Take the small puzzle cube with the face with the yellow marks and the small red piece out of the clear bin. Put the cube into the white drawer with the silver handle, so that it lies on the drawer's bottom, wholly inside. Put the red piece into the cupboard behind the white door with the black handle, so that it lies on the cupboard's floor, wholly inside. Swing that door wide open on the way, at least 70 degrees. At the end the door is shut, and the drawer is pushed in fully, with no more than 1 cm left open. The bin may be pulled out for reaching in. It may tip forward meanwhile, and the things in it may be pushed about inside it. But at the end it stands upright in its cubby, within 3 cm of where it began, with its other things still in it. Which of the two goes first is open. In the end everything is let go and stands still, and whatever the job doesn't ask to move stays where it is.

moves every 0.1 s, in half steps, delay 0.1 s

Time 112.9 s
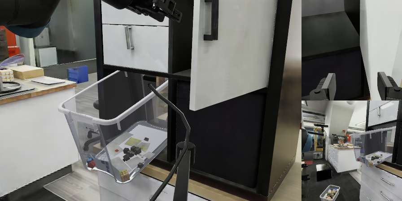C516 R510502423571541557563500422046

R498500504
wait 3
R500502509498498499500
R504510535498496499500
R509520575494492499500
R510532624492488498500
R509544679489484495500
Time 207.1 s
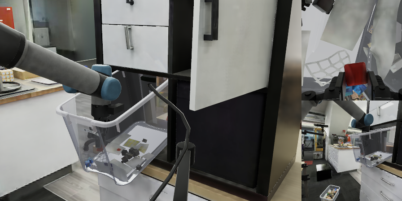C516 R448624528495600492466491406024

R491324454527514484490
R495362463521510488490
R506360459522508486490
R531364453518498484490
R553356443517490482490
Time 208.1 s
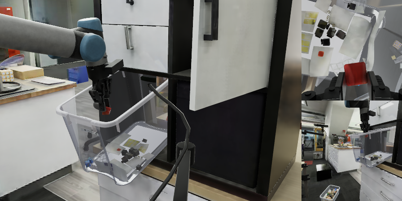C516 R458581514511599513470516406024

R616388437507466475490
R627380431506462472490
R600404447506470478490
R603402445506470478490
R606398444506470478490
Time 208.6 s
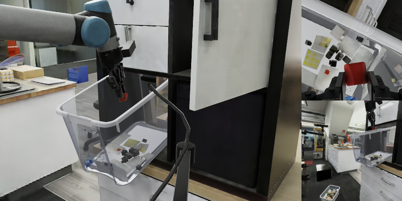C516 R475566505520596519489521403023

R617388438507466475490
R626378433506464472490
R598404447506470478490
R601402444506470478490
R604398443506468478490
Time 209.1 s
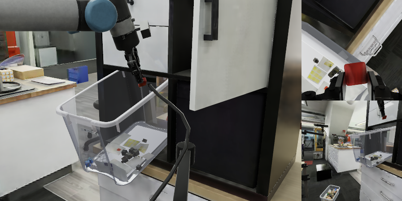C516 R491551496528592526508525403023

R616388437505466476490
R625382431506464474490
R598408447506472478490
R569438462502480486490
R541466479502488492490
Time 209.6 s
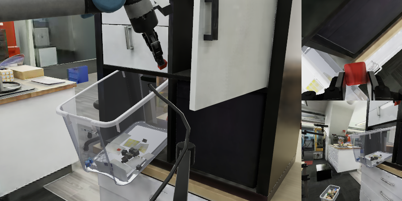C516 R507535487534588534527526407023

R522484490500494496490
R511494496
R507500499
R504502500
hold
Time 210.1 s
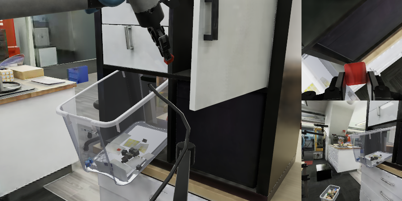C516 R511532485535587536531525408023

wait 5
R510498507
R544496525498494495490
R590496553496488489490
R639502585494480484490
R675512613492476479490
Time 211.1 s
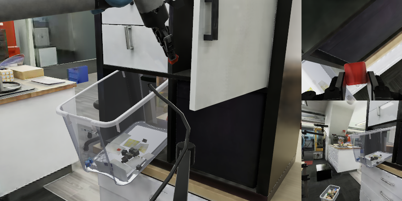C516 R516532487536586536533524409023

R693526630491472476490
R689540635490472473490
R665548624491474476490
R626544599494480480490
R582534569495486487490
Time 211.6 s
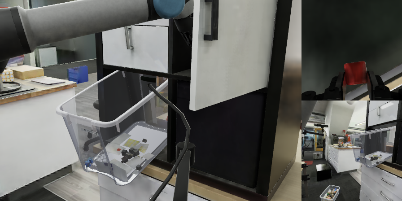C516 R543535505541583537547516413023

R547520542497492492490
R524510524498494495490
R509504513
R503502508
R500502504
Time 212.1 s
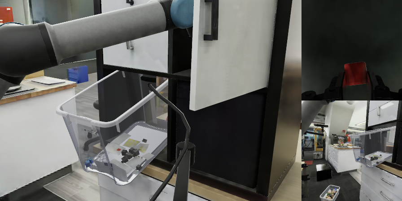C516 R551539511543582538551512415023

R500500504
hold
hold
R499506502
R502510501
R502516501
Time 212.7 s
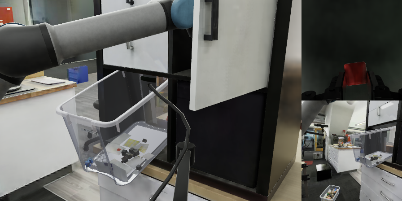C516 R551539512543582538552512416023

R502518501
R502520501
R501520503
R501518503
R501518503
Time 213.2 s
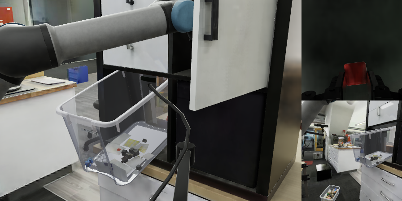C516 R552541512543582538552512416023

R502516501
R502516501
R500516500
R500514500
R500514500
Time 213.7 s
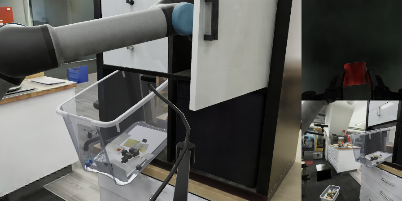C516 R552542513543582538552511416023

R500514500
R500514500
R501514498
R501514498
R501514498
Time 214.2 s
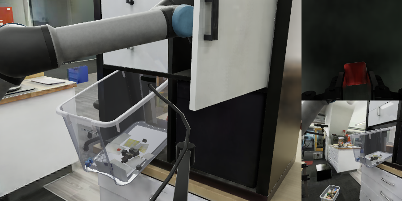C516 R552544513543582538552511416023

R500514500
R500514500
R500514500
R500512500501502503527
R501510498501502503527
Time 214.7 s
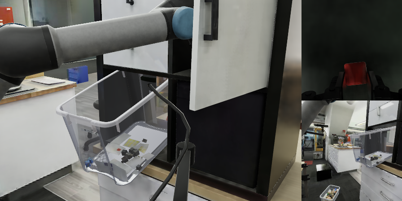C516 R552545513543582538552511416023

R501508498501502503527
R501506498499502502527
R501506498499500502519
R501506498
hold
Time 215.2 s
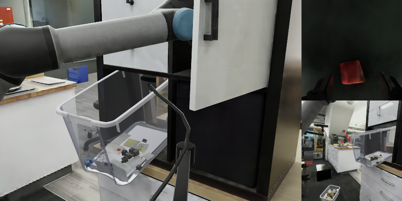C516 R552546513543582538552512415050

hold
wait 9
R499494493
R496482476500504496500
R490464447499506493500
R479442413500510487500
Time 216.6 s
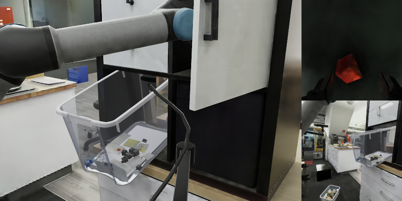C516 R552546512543582538552512415050

R466422376498514481500
R449406341497516479500
R428400314495520473500
R407400293493522472500
R385406278492524470500
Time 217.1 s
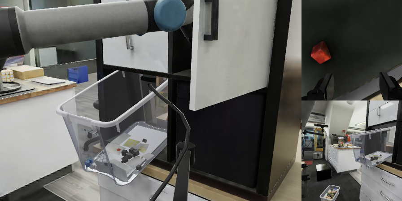C516 R547535493553578533547506412050

R404432327494520475500
R389442327494520475500
R374456326492522474500
R356466318492524474500
R340480314490524473500
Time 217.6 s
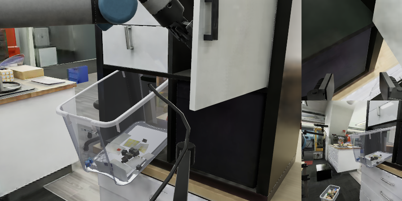C516 R532524465566571524537497407050

R335494323490524473500
R342508342490522475500
R355518366490520478500
R380522393493518481500
R410520423495514487500
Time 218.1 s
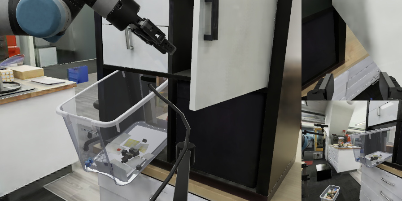C516 R509523440577563513525489404050

R441514450497510492500
R464508472498506495500
R480504486
R488502492
R493502497
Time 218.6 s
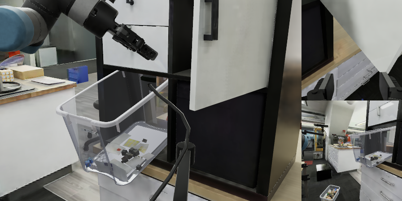C516 R500525433580559508519486403050

R495502497
R496502498
hold
hold
hold
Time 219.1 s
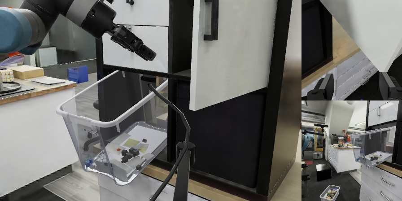C516 R499525432581559507519486403050

hold
hold
R510498493504492500514
R519498487508484497514
R527500480512476497514
R531500477513474495514
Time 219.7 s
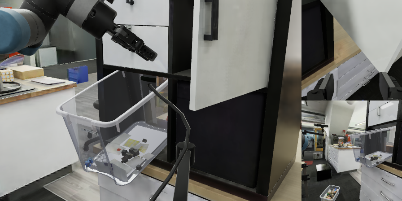C516 R500525432581558510521487403056

R534500474515472496515
R534498474516470494513
R537498473516470494513
R535500472516470494513
R535502472513474495510
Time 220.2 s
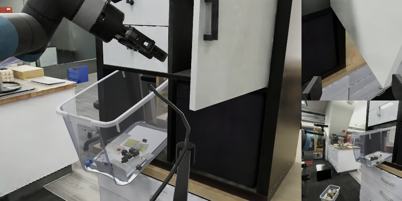C516 R505525428579555526535494407076

R536502470511476496508
R538502471510478498508
R539502469507478499508
R539500469507478499500
R539500468507478499500
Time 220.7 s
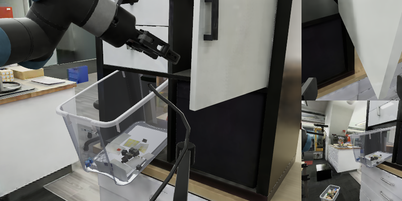C516 R511525424576552539547498412085

R532498475505484498500
R534498483504486500500
R537498491503488499500
R543498498502490501500
R546498502502490501500
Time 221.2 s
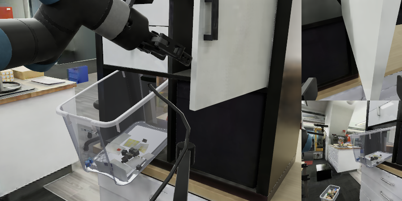C516 R516525420573550547554500416085

R549498503500490500500
R540500503500492500500
R535500514500492500500
R528500526
R525500536
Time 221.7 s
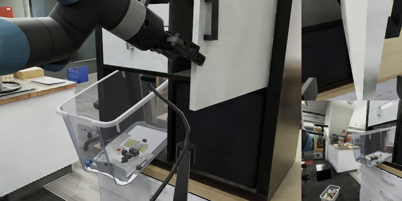C516 R522525420571550550558500418085

R523498544
R521498545
R509498546
R497498545
R486498544
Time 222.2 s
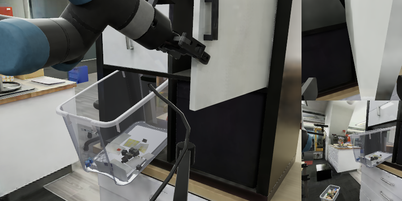C516 R525525426570550551559500419085

R480498543
R477500540
R474502541
R472504540500498500500
R470504541
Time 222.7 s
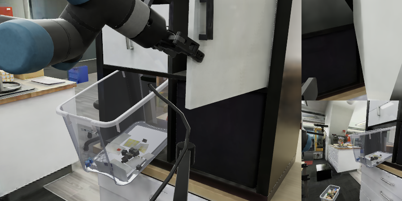C516 R522525432570550551559500419085

R469506543
R467506542502496501500
R467506542
R472506536
R474506536
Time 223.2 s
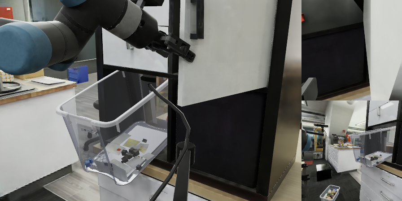C516 R518526437569550552560500420085

R473508538
R472510540500496500500
R472510542
R471510544
R469510543
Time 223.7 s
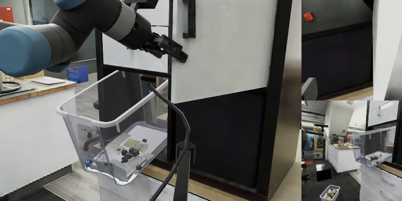C516 R514527442569550553561500420085

R469510543500496500500
R469510543
R473508545
R476508546500494500500
R477506549
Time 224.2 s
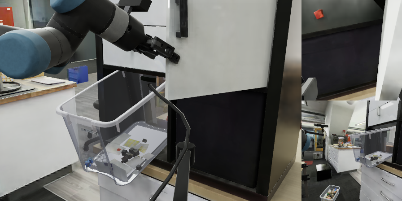C516 R510529448568550553562500421085

R479504550500494500500
R479504550500494500500
R481504551500494500500
R481504551500494500500
R482506549502494501500
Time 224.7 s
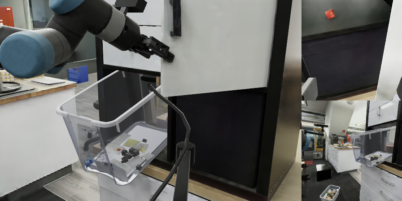C516 R507529455567550555564500423085

R485504550502492501500
R487504551502492501500
R488504554499492502500
R488502554499492502500
R490502555500492500500
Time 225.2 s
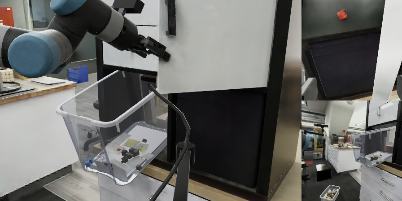C516 R504529462565550558567500425085

R491500553500492500500
R491500553500492500500
R491500551500492500500
R493498552500492500500
R495498553502492501500
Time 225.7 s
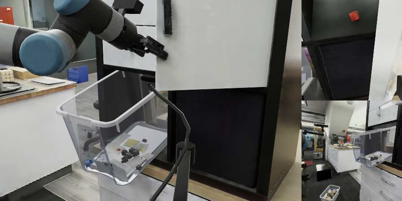C516 R503530469562550560569500428085

R497498554502492501500
R499498555502492501500
R499498555500492500500
R499498555500492500500
R499498555500492500500
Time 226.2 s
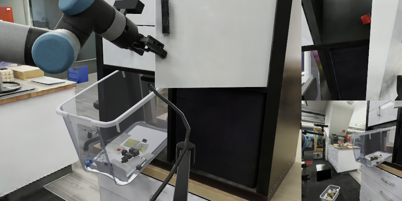C516 R502530477560550562572500431085

R499498555500492500500
R501498554500492500500
R503498554500490500500
R506498554500490500500
R506498554500490500500
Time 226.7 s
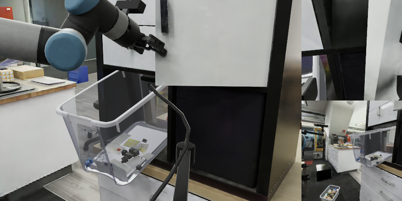C516 R502530484557550565575500434085

R505500555500490500500
R505500555500490500500
R505500555500490500500
R506500554500490500500
R508500554500490500500
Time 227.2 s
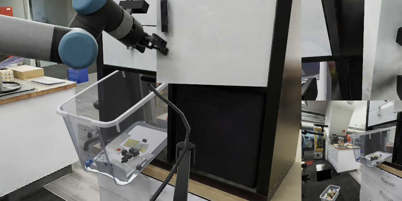C516 R503530491554550567578500437085

R508500554502490501500
R509500555502490501500
R509500555502490501500
R509500555500490500500
R509500555500490500500
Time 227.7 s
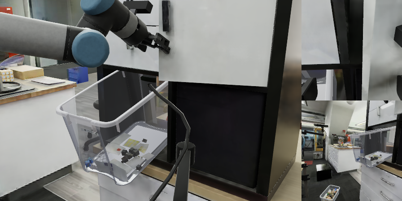C516 R505530499551550570581500441085

R509500555500488500500
R508500548499490502500
R509500546499490502500
R511500547499490502500
R510500549500490500500
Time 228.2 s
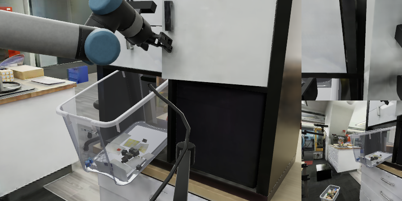C516 R506530505548550572583500445085

R511500552500490500500
R512500550502492501500
R509502546502492501500
R509502542502494501500
R508502539500494500500
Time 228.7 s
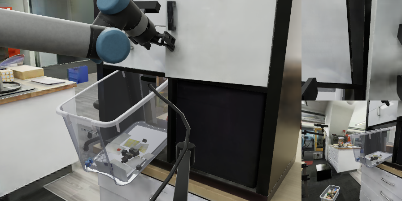C516 R508529512545550574585500448085

R509502537500494500500
R508500535
R507500532
R506500529499494502500
R505502527
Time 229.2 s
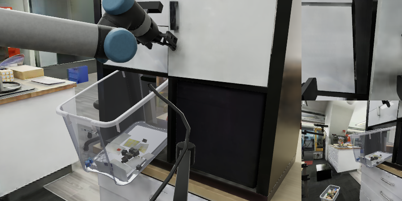C516 R510529516544550575587500450085

R506502525
R505502522
R506502520
R504502520
R505502518
